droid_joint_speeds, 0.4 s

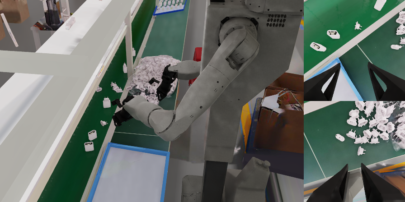R joints 23 -20 4 113 -73 -55 -59, 359 -292 134, 26 -8 -96, -31 -95 -1, 34. L joints 42 31 -81 -85 70 38 -22, 562 -13 139, 38 -32 -86, -63 -78 1, 71. Torso joints -115. Base. Head 0 31. Camera 202 1483 1328, 10 -82 -56, -99 -12 0

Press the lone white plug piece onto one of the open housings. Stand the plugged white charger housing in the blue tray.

[0.00, 0.00, 0.00, 0.00, 0.00, 0.00, 0.00, 0.63, 0.00, 0.00, 0.00, 0.00, 0.00, 0.00, 0.00, 0.21, 0.000, 0.048, 0.020, 0.000, 0.00, 0.00]
